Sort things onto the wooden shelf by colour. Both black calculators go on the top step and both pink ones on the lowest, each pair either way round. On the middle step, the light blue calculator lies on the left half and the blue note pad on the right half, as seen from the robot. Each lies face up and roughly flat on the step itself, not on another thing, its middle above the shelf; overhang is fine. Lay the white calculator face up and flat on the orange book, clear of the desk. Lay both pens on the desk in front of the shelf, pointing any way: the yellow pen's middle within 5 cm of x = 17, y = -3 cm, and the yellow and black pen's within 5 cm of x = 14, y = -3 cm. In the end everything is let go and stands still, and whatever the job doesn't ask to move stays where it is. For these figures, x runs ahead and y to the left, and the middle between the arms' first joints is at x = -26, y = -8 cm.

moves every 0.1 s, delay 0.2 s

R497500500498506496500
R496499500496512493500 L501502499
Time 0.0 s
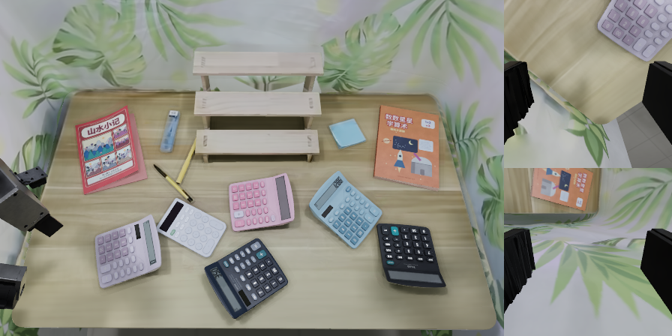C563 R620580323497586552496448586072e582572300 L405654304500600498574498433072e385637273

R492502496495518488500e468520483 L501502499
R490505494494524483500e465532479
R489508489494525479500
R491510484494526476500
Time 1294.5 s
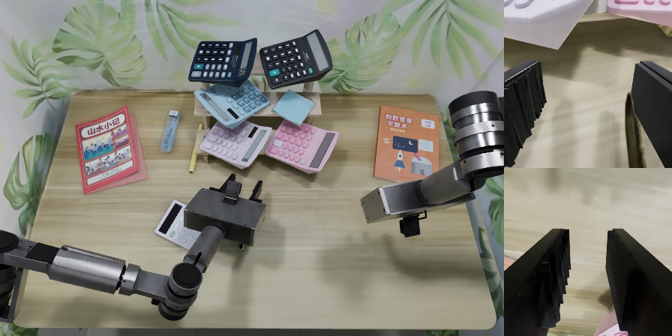C563 R564666308496598517402499481024e636577304 L498686335531553579595490470055e404635281

L498503499
L499504499
L499504498
L498504499
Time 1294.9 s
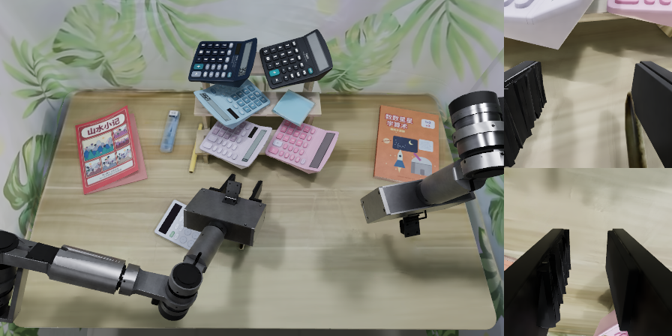C563 R564666308496598517402499481024e636577304 L498686335531553579595490470055e404635281

L498504499
L499503499
L499503499
L498504499
L498504499
L499503499
L499503499
L498504499
L498504499
L499503499
L499503499
L498504499
L498504499
L499503499
L499503499
L498504498
L498504499
L499504499
L499503499
L498503499
L498504499
L499504499
L499503498
L498503499
L498504499
L499504498
L499503499
L498503499
L498504499
L499504499
L499504499
L498504499
L498503499
L499503499
L498504499
L498504499
L499503498
L499503499
L499504499
L498504499
L498503499
L498503499
L499504499
L499504499
L498504499
L498503499
L499503498
L499504499
L498504499
L498503499
L499504499
L498504499
L498503499
L499504499
L499504499
L498503498
L498503499
L498504499
L498504499
L499503499
L499503499
L498504499
L498504499
L499503499
L499503498
L498504498
L498504499
L499504499
L499504499
L498503499
L498503499
L499504499
L499504499
L498503499
L498504499
L499504498
L498503498
L498503499
L499504499
L499504499
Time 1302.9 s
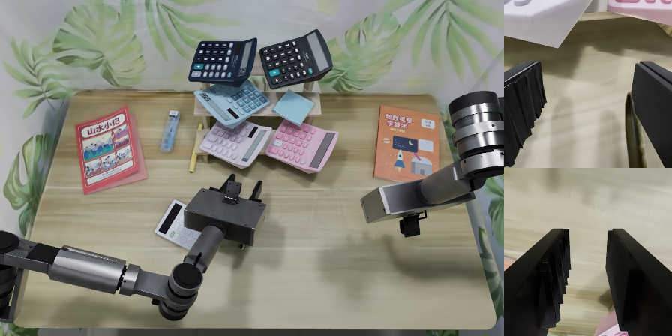C563 R564666308496598517402499481024e636577304 L497687335531553579595490470055e404635281

L498504499
L498504499
L499503499
L499503499
L498504499
L498504499
L499503499
L499503499
L498504499
L498504499
L498503499
L498503499
L499504499
L499504499
L498503499
L498503498
L499504499
L499504499
L498503499
L498503499
L499504499
L499504499
L498503499
L498504499
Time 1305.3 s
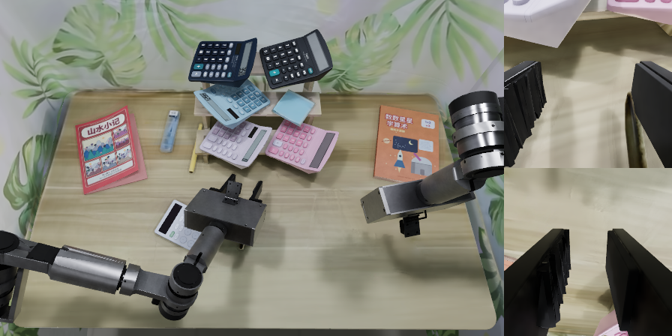C563 R564666308496598517402499481024e636577304 L498687335531553579595490469055e404635281

L499504498
L499503499
L498504499
L498504499
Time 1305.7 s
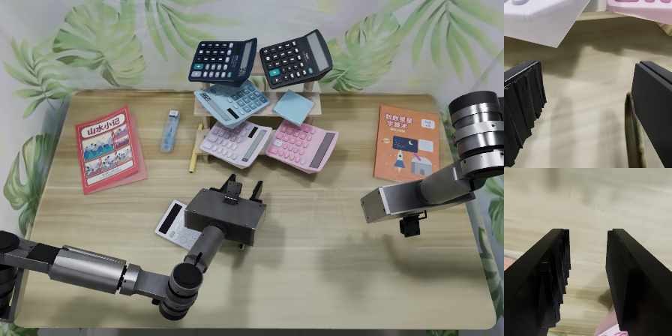C563 R564666308496598517402499481024e636577304 L498687335531553579595490469055e404635281

L499503499
L498503499
L498504499
L499504499
L499503499
L498503498
L498504498
L499504499
L499504499
L498503499
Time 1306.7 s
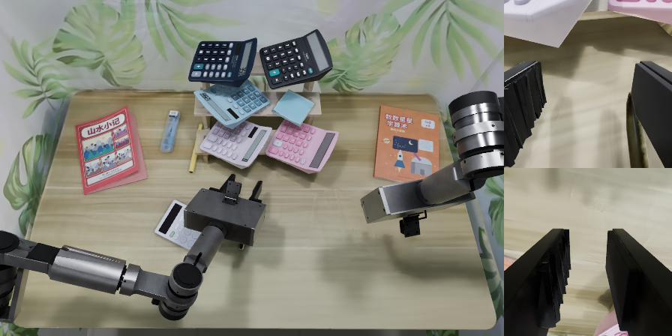C563 R564666308496598517402499481024e636577304 L497687335531553579595490470055e404635281

L499503499
L499504499
L498504499
L498503499
L499503499
L499504499
L498504498
L498503499
L499503499
L499504499
L499504499
L498503498
L498503499
L499504499
L499504498
L499503499
L498504499
L498504499
L499503499
L499503499
L499504499
L498504499
L498503499
L499503499
L499504499
L498504498
L498503498
L499503499
L499504499
L499504499
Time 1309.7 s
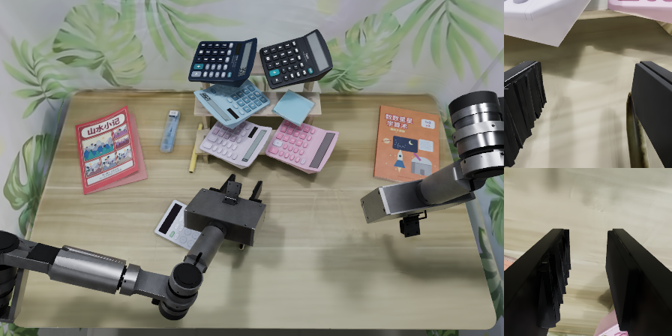C563 R564666308496598517402499481024e636577304 L498687335531553579595490470055e404635281

L498504499
L498503499
L499503499
L499504499
L498504498
L498503499
L499503499
L499504498
L499504499
L498503499
L498503499
L499504499
L499504499
L499504499
L499503499
L498503499
L498504499
L499503499
L499503498
L498504499
L498504499
L499503499
L499503499
L498504499
L498504499
L499503499
L499503498
L498504499
L498504499
L499503498
L499504499
L498504499
L498503499
L499503499
L499504499
L498504499
L498503499
L499504499
L499504499
L498503498
L498503498
L499504499
L499504499
L498504499
L499504499
L499503499
L498503499
L498504499
L499504498
L499503499
L499503499
L498504498
L498504499
L499504499
L499503499
L498503499
L498504499
L499504499
L498503499
L498503499
L499504499
L499504498
L498503498
L498503499
L499504499
L499504499
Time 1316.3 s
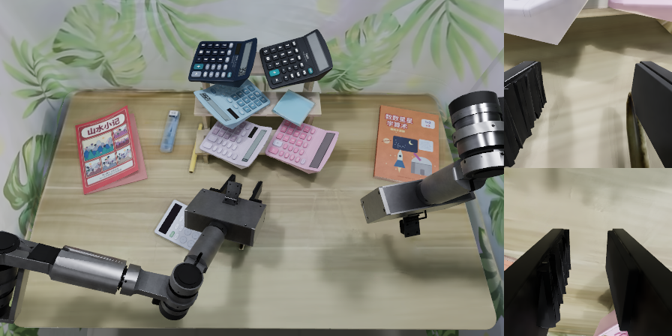C563 R564666308496598517402499481024e636577304 L498688335531553579595490470055e404635281

L499503499
L499503499
L498504499
L498504499
L499503499
L499504499
L498504499
L498503498
L498503499
L499504499
L499504499
L499503499
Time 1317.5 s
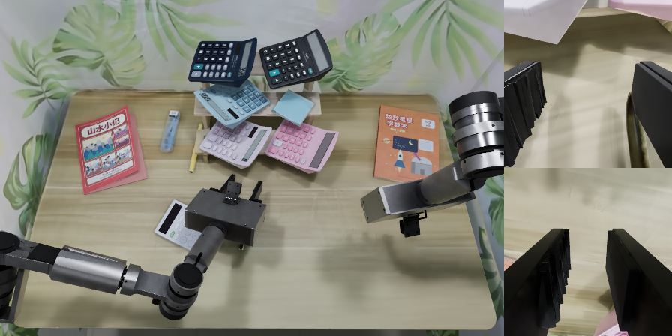C563 R564666308496598517402499481024e636577304 L498688335531553579595490470055e404635281

L498503499
L498503499
L499504499
L499504498
L498503498
L498503499
L499504499
L499504499
L499504499
L498504499
L498503499
L499503499
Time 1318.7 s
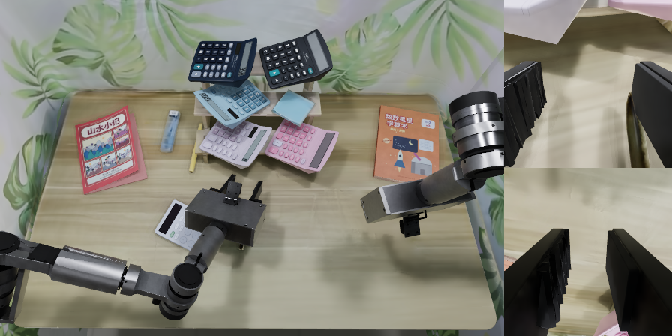C563 R564666308496598517402499481024e636577304 L498688335531553579595490469055e404635281

L499504499
L498504499
L498503499
L498503499
L498504498
L499503499
L499503499
L498504499
L499504499
L499504499
L498503499
L498503499
L499504499
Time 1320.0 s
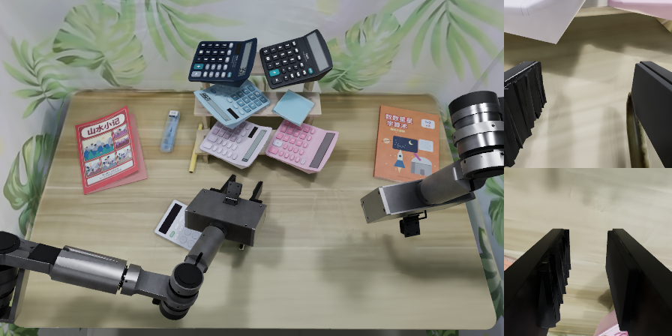C563 R564666308496598517402499481024e636577304 L498688335531553579595490469055e404635281

L498504499
L498503498
L499503499
L499504499
L498503499
L498503499
L499504499
L499504499
L499503499
L498503499
L498504499
L499504498
L498504498
L498504499
L499504499
L499503499
L498503499
L498504499
L499504499
L499504499
L498503499
L498503499
L498504499
L499503498
L499503498
L498504499
L498504499
L499504499
L499504499
L498503499
L498503499
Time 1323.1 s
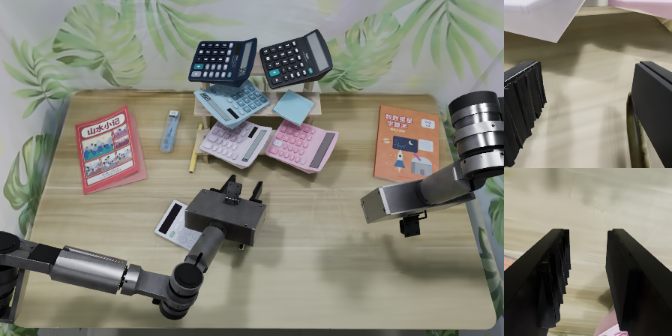C563 R564666308496598517402499481024e636577304 L498688335531553579595490470055e404635281

L499504499
L499504499
L498503499
L498503499
L498504499
L498504499
L499504499
L499503499
L498503498
L498504498
L499504499
L498503499501501502500
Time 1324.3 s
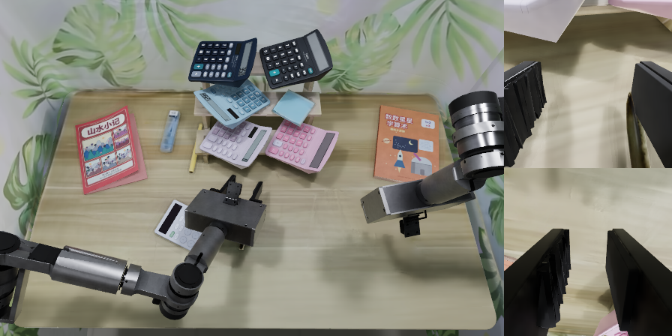C563 R564666308496598517402499481024e636577304 L498688335531553579595490470055e404635281

L498502498501500502500
L498503498501499501500
L498503499501498501500
L498503498
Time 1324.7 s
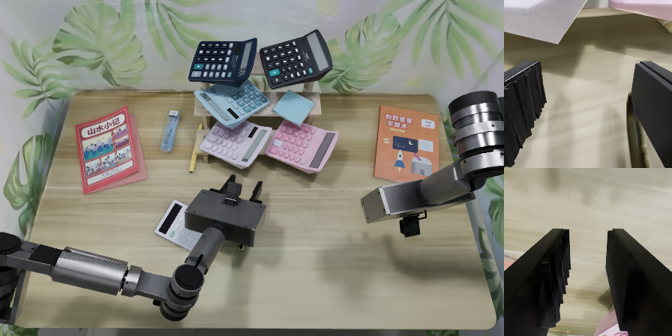C563 R564666308496598517402499481024e636577304 L497688335530552580595491470055e405636280

L499503498500499502500
L499503498500498501500
L499503498
L498503499500498501500
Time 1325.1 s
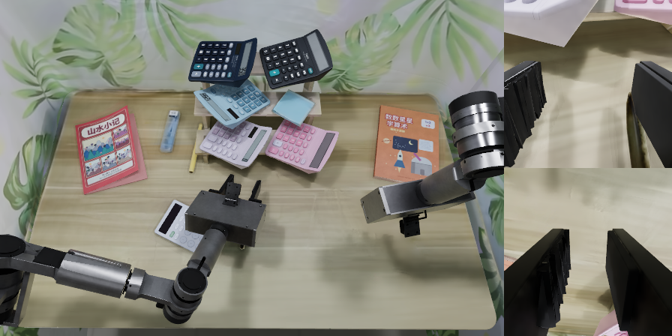C563 R564666308496598517402499481024e636577304 L497687335527551582596491473055e406636280

L498502498
L499502497500499501500
L499503498501498501500
L499503498
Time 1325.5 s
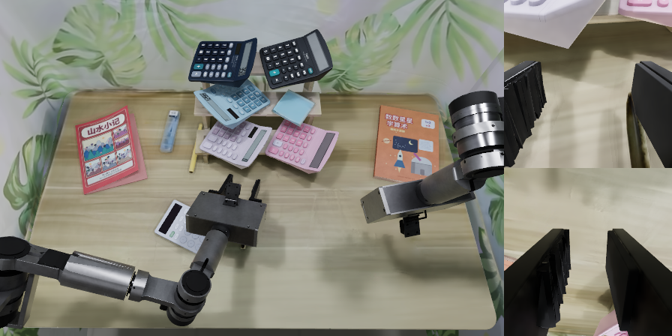C563 R564666308496598517402499481024e636577304 L496687335525550583597492476055e407637279

L499503498500498500500
L498517492499498503500e508508493
L501503497500499501500
L500520490498498504500e510510491
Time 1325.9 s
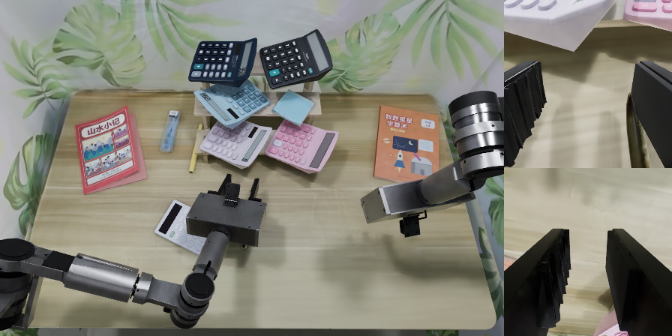C563 R564666308496598517402499481024e636577304 L496686335523549584597491479055e409638279

L501504496501498500500
L499518491498499503500e505508492
L502506497
L500524490496501504500e503508492
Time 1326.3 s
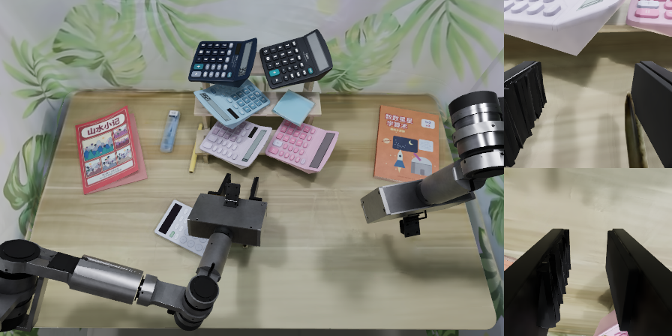C563 R564666308496598517402499481024e636577304 L496685336520547586598491482055e410638279

L501517491497502502500e500506493
L500505497
L503530485496503505500e504509491
L501507496
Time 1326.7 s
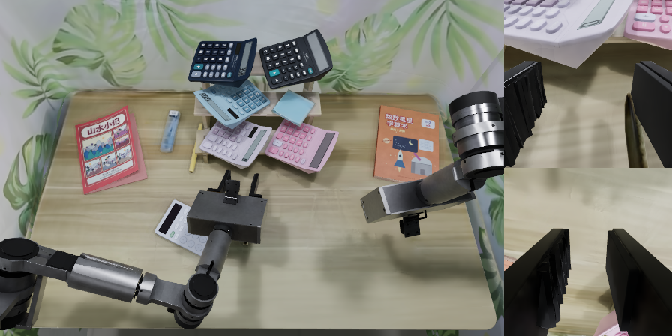C563 R564666308496598517402499481024e636577304 L495684337520547586598491483055e410638279

L502529486496502505500e504509490
L501506496e500505494
L500500500500500500500
L500500500500500500500
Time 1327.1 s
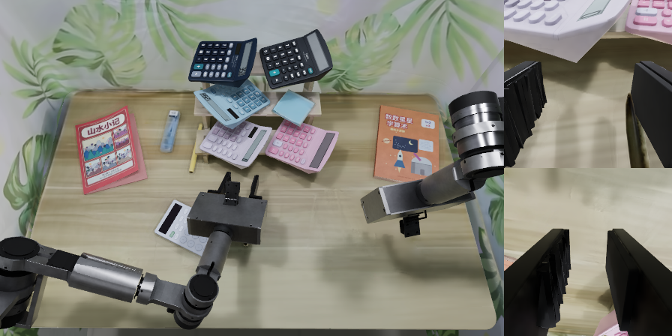C563 R564666308496598517402499481024e636577304 L495685337519547586598491483055e410638279

L503522489496502503500
L499505498
hold
hold
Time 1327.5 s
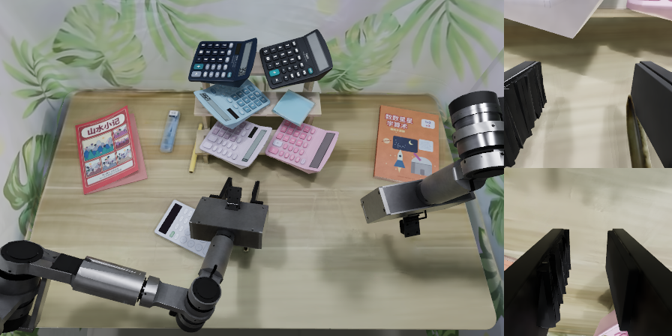C563 R564666308496598517402499481024e636577304 L496689335519549585598492482055e411639278

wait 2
L500499500501501500500
hold
L500500500502501500500
hold
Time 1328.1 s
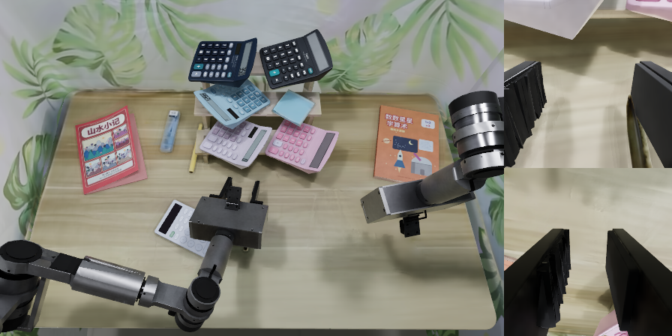C563 R564666308496598517402499481024e636577304 L496688335520549585598492482055e411639278

L500500500502502500500
L500500501
L500500500502502500500
L499500500
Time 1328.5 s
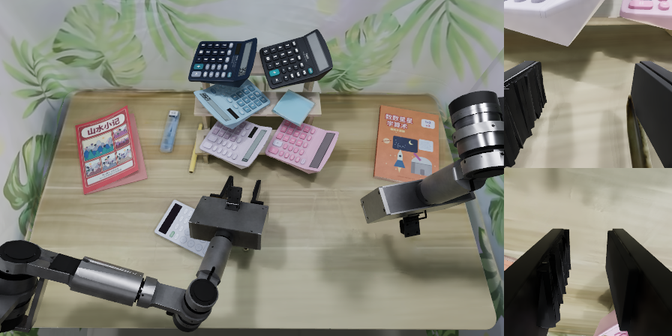C563 R564666308496598517402499481024e636577304 L497687335522546586597491480055e410639278

L499500501502502501500
L499500500502502501500
hold
L499502500
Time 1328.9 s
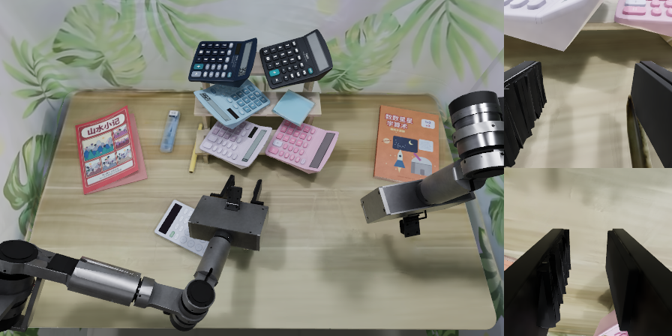C563 R564666308496598517402499481024e636577304 L497687335525543587597490477055e409639278

L499502500
hold
hold
L499502500
L499502500
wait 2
L499502500
L499502500
hold
L499502499
L499502500
L499502500
L498502499
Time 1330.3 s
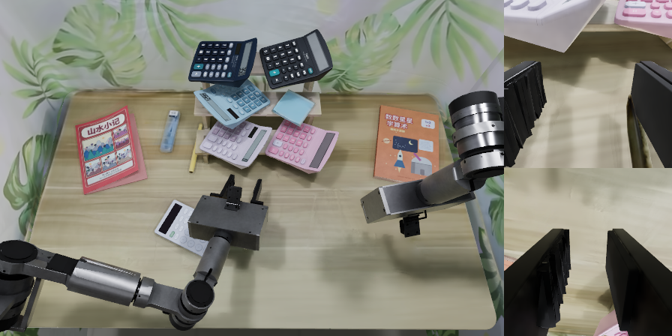C563 R564666308496598517402499481024e636577304 L497687335525543587597489477055e409639278

L498502499
hold
L499502500500502502500
L499502500501503502500
L499502500501504502500
L499502500500504502500
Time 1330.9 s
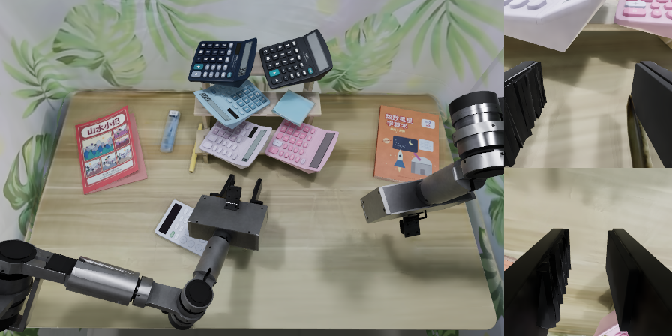C563 R564666308496598517402499481024e636577304 L497687336526543587597489476055e408638278

L498502501500503503500
L499502501501503503500
L499502500501504503500
L498502500501504503500
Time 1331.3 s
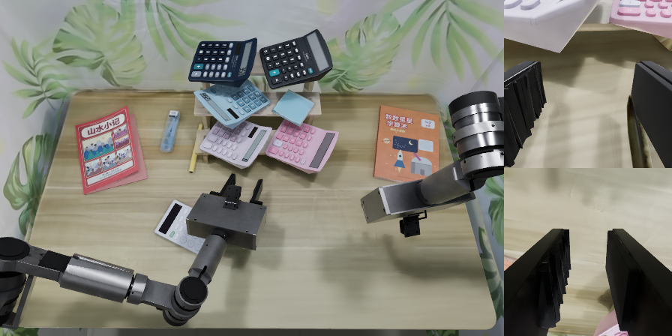C563 R564666308496598517402499481024e636577304 L498687336530543585595488473055e406637279

L498502500501504503500
L499503500501504503500
L498503501501503502500
L499502500501503502500
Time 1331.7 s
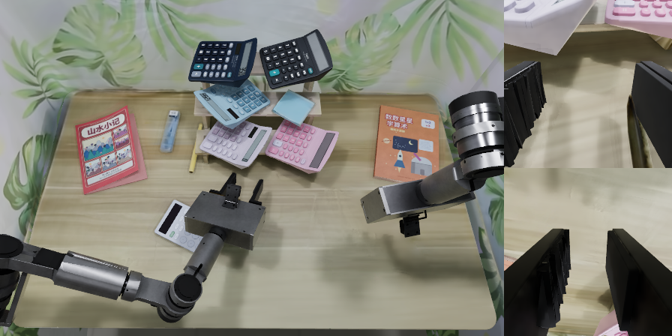C563 R564666308496598517402499481024e636577304 L498687336533543584594488469056e404636280

L498502500501504503500
L498503500501504503500
L498503500501503504500
L498502500501504503500
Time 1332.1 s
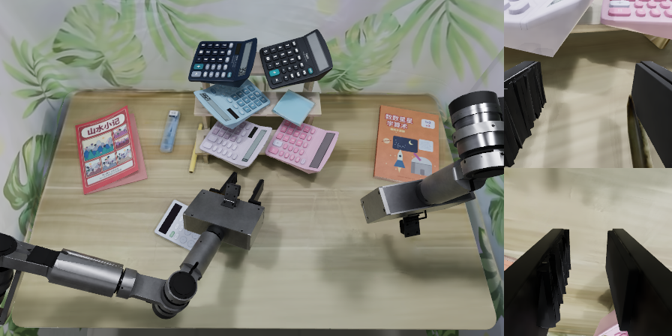C563 R564666308496598517402499481024e636577304 L499687336537542583593487465056e402635280

L498503500501504503500
L498503500501503503500
L499502500501504503500
L498502500501504503500
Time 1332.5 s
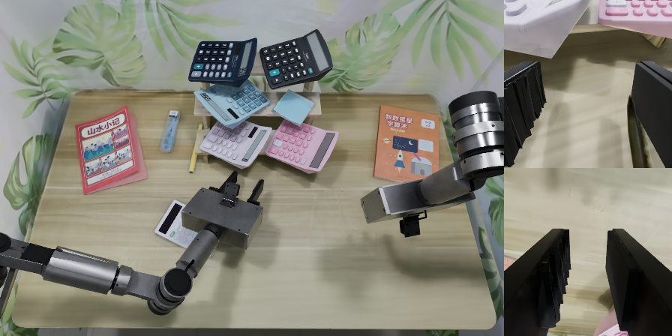C563 R564666308496598517402499481024e636577304 L499687336539542582592487462056e401634281

L498503500501504503500
L498503500501504503500
L498503500501503503500
L499503500501503503500
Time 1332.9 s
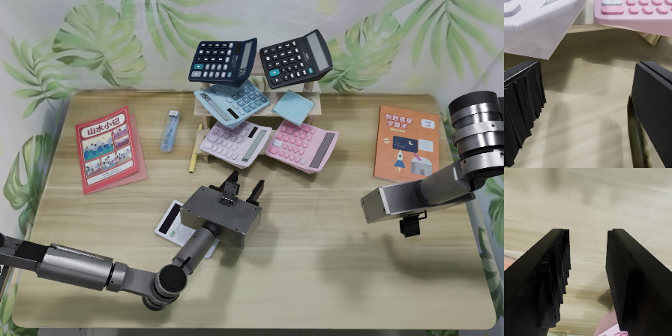C563 R564666308496598517402499481024e636577304 L499687336543542580590488458056e399633281

L499502500501503503500
L498502500501502503500
L498503500502502503500
L498503500502501503500
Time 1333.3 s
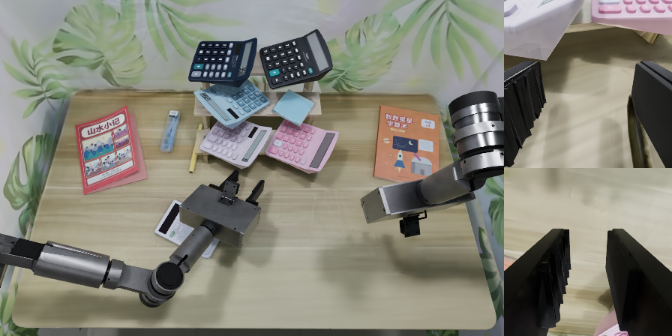C563 R564666308496598517402499481024e636577304 L499687337544543579589488456056e398632282

L498503499
L498503499
L498503499
L498503499
